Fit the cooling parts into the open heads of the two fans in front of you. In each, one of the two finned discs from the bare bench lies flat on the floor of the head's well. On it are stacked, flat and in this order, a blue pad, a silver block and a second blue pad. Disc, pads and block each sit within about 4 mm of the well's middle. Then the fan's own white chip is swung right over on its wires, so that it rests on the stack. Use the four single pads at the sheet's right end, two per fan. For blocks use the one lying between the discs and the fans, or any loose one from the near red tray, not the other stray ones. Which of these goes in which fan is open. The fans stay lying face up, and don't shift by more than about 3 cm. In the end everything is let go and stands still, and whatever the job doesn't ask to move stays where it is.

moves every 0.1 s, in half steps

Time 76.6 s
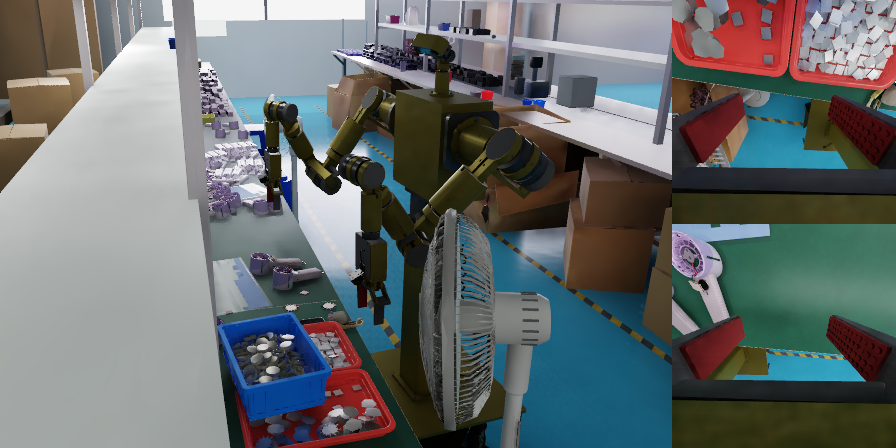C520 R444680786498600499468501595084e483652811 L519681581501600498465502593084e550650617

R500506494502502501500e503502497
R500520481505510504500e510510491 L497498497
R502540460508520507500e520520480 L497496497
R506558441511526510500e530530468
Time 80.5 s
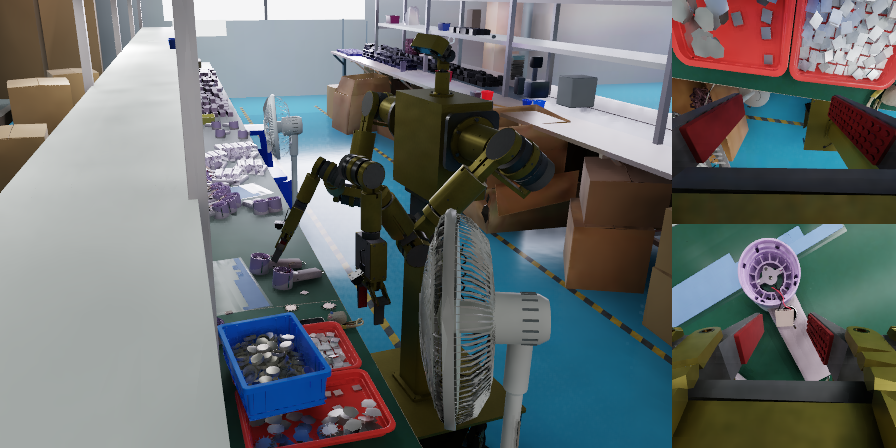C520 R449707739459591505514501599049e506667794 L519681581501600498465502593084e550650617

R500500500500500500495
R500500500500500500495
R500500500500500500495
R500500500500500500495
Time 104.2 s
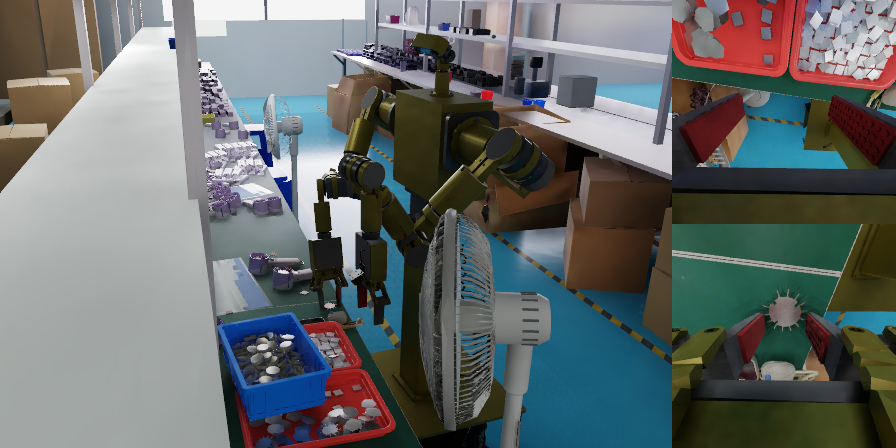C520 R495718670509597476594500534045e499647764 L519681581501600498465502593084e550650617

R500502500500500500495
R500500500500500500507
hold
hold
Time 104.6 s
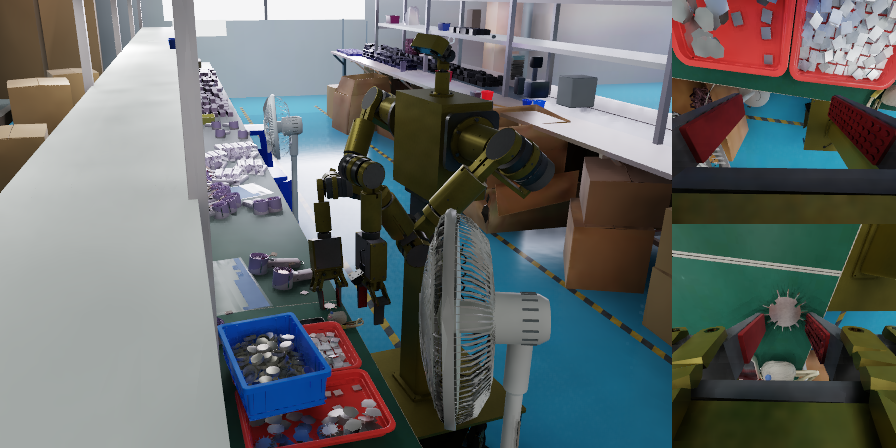C520 R495718670509597476594500534045e498647765 L519681581501600498465502593084e550650617

R499500502
R500500500
hold
R499498502
R499496502
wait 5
R496482505
R493466508500502500500
R468452531499512502500
R446444555501518504500
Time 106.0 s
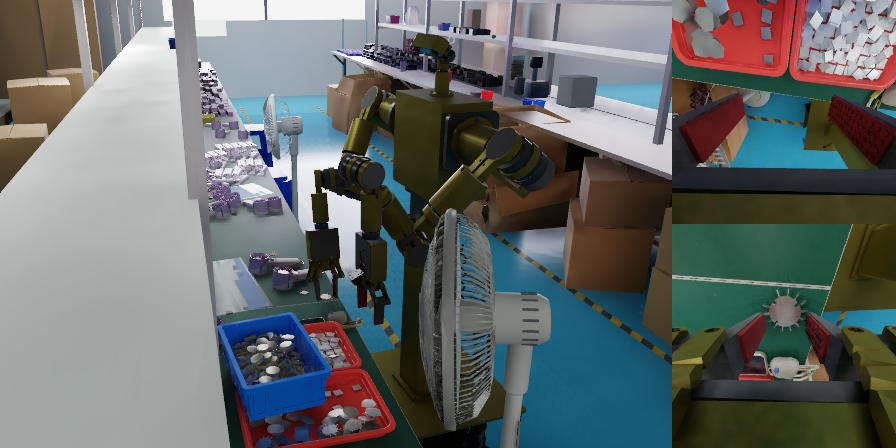C520 R491711675507597477596500529045e496647768 L519681581501600498465502593084e550650617

R437442564499520504500
R436442566499520504500
R433442567499520504500
R435442564498520506500
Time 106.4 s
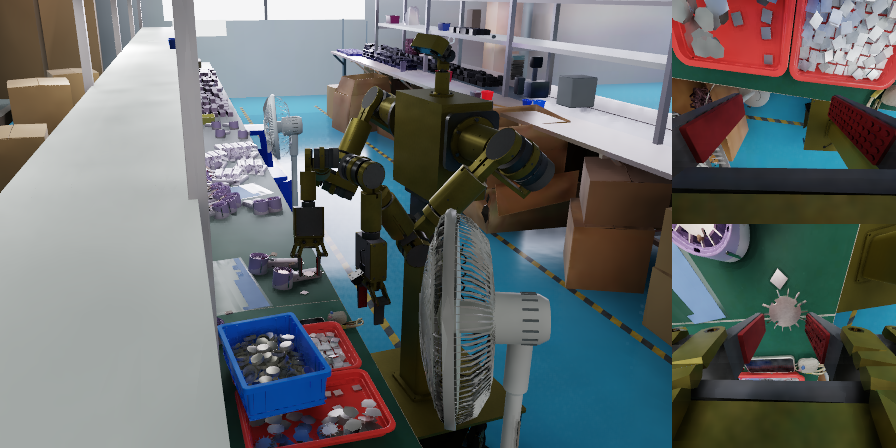C520 R477699690500597476599503514045e489648777 L519681581501600498465502593084e550650617

R434442566498522506500
R436440566499522504500
R436440566497520503500
R437440564497520503500e460480545
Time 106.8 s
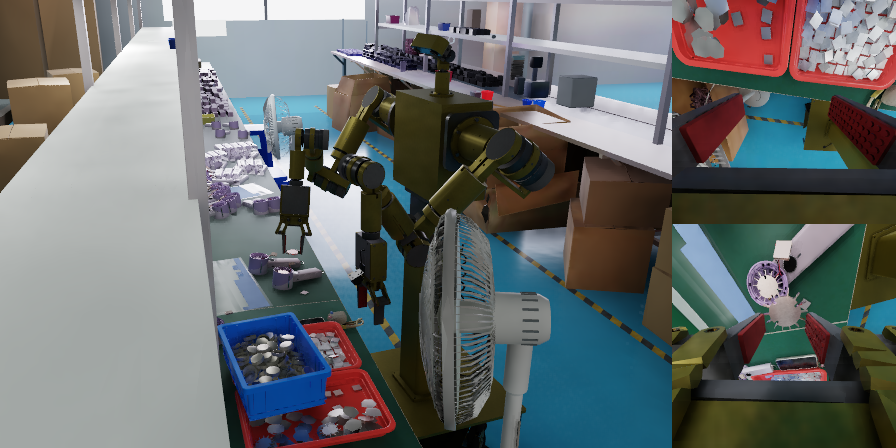C520 R464686704494596474600506498045e484646784 L519681581501600498465502593084e550650617

R440446561497520503500e461476543
R441448558496518505500
R467470533499510504500
R491492507
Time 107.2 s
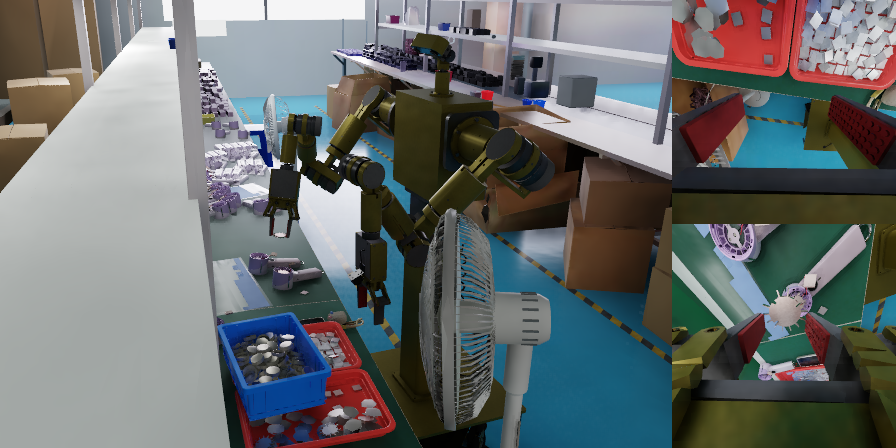C520 R455678713489596474599508488045e479643791 L519681581501600498465502593084e550650617

R500500500
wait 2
R475530517496502499500e507518528
R421594565492506499500e526558588
R381644625496512505500e546578633
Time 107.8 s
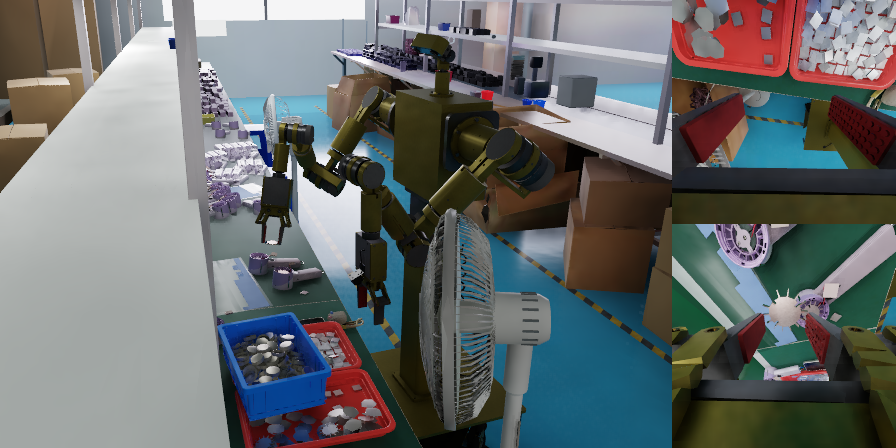C520 R444690721487594469599509486045e481649800 L519681581501600498465502593084e550650617

R402622626501512509500e542558613
R459556568503506503500e521524554
R495512515
hold
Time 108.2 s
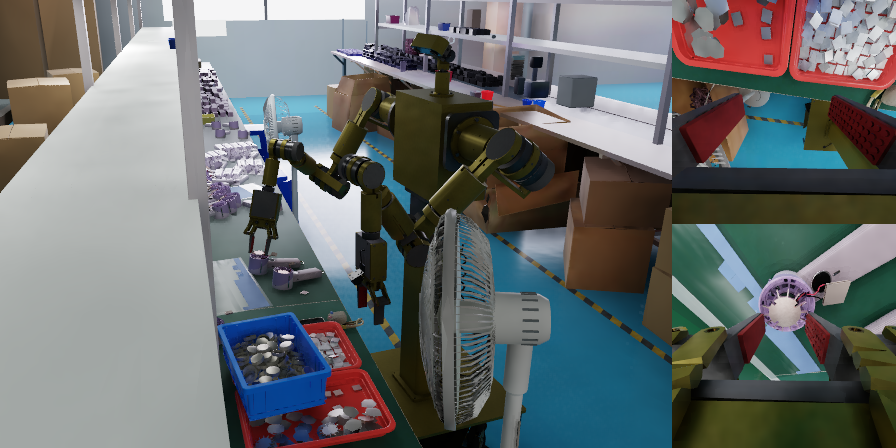C520 R435702734484595472598512482045e486656813 L519681581501600498465502593084e550650617

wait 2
R500502500
R499504502
R499504502
R501506503
R502506501
R502504501
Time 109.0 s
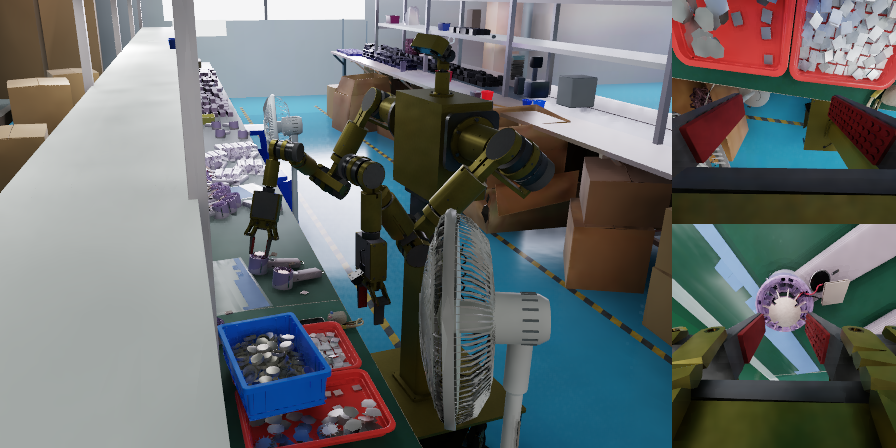C520 R435702734484595472598511482045e486656813 L519681581501600498465502593084e550650617

hold
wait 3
R497502501
R497502503
hold
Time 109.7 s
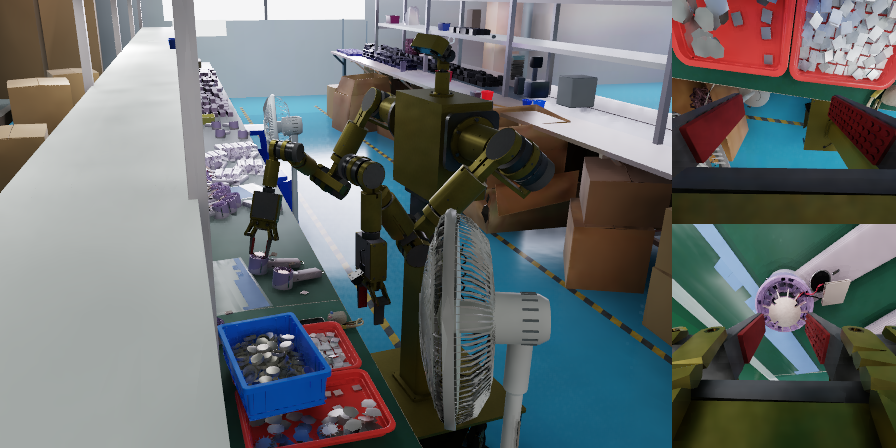C520 R435703734484594471598511482045e486656813 L519681581501600498465502593084e550650617

hold
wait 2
R500500500500500500514
R500500500500500500511
R500500500500500500508
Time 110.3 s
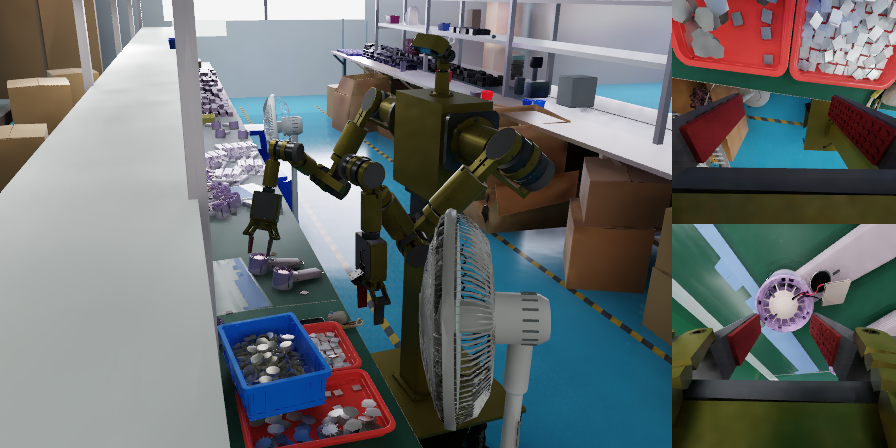C520 R435703734484594471598511482055e486656813 L519681581501600498465502593084e550650617

hold
hold
hold
R502486501
R504472501
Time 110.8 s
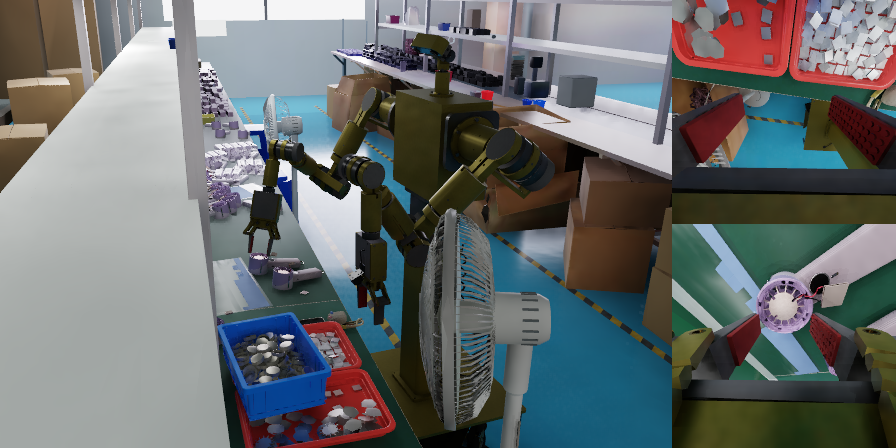C520 R435702734484595472598511482055e486656813 L519681581501600498465502593084e550650617

R485460505504492499470
R466454511511482500470
R450454516515478501479
R445458518517476500500
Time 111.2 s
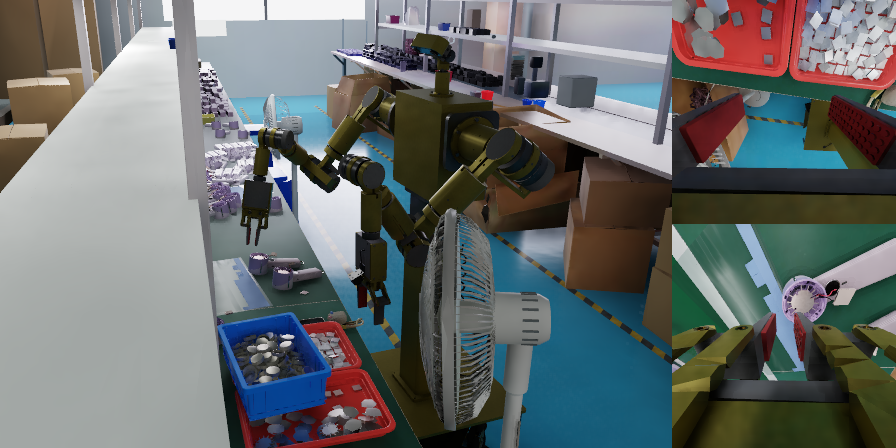C520 R428693737488597478599512497021e476645810 L519681581501600498465502593084e550650617

R445458518518476498505
R445458518516476497500
R446460519516476497500
R446460519517476495500
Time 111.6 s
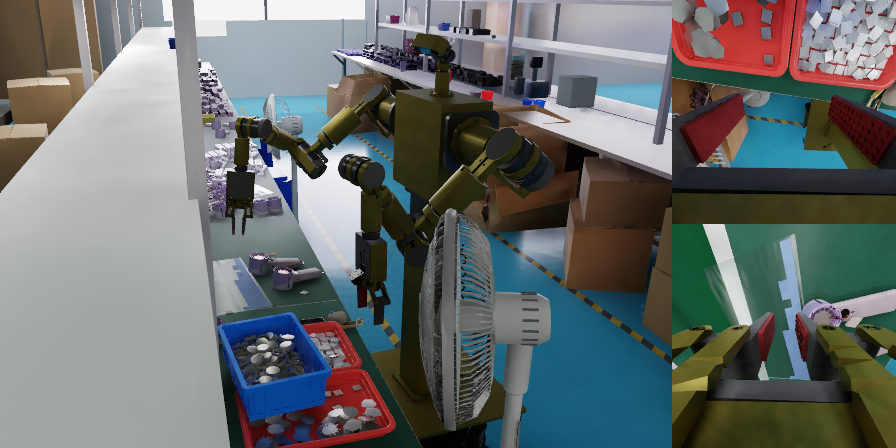C520 R418686741492599488598509515023e468630805 L519681581501600498465502593084e550650617

R469474508508486496500
R490488499
R500500500
hold
R499518497502498501500e502506494
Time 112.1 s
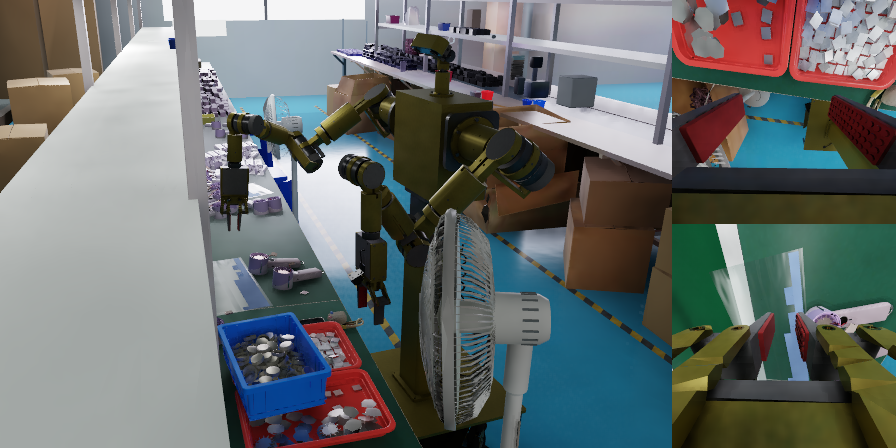C520 R414683742495599491597507522023e465624802 L519681581501600498465502593084e550650617

R494562494505492498500e509516482
R496612494508486494500e516526467
R504638499511482493500e522534463
R511630506513482494500e521530465
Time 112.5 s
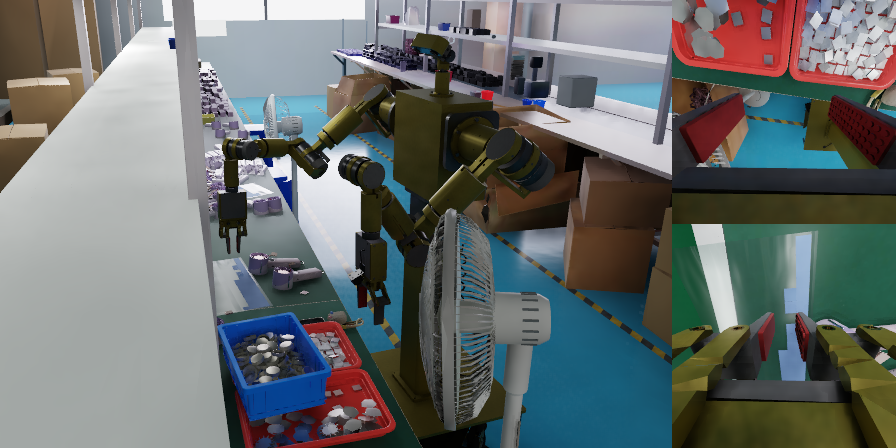C520 R413706742498600497594502533023e468628797 L519681581501600498465502593084e550650617

R512586508510488497500e515520476
R507534505503494499500e507510492
R502508501
hold
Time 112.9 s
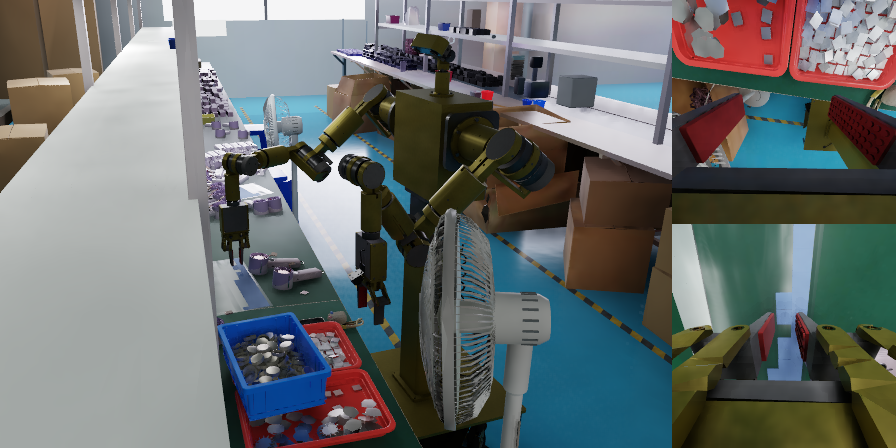C520 R415714743500600500593500537023e470631794 L519681581501600498465502593084e550650617

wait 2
R501504498
R501508498
R501508498
R501508498
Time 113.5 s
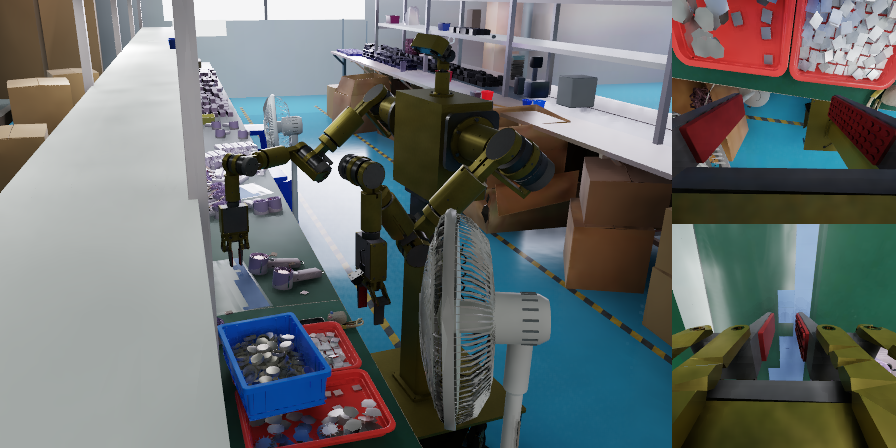C520 R414715742499600499593501537023e470631794 L519681581501600498465502593084e550650617

R501506498
R500506500
R500506500
R500504500
